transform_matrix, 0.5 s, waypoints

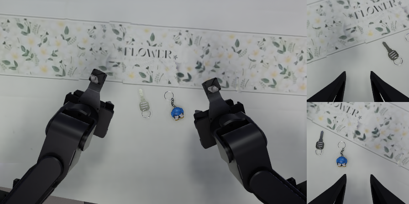R 428 -95 99, 40 18 -90, 37 -93 -2, 40. L 455 150 76, 41 -18 -89, -41 -91 0, 42. Camera 395 41 778, 8 -2 -100, -2 -100 2
right matrix: 0.840 0.368 0.399 0.428 0.324 -0.930 0.177 -0.095 0.436 -0.019 -0.900 0.099; gripper: 0.040
left matrix: 0.818 -0.406 0.406 0.455 -0.362 -0.914 -0.184 0.150 0.446 0.004 -0.895 0.076; gripper: 0.042

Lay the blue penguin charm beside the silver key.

done
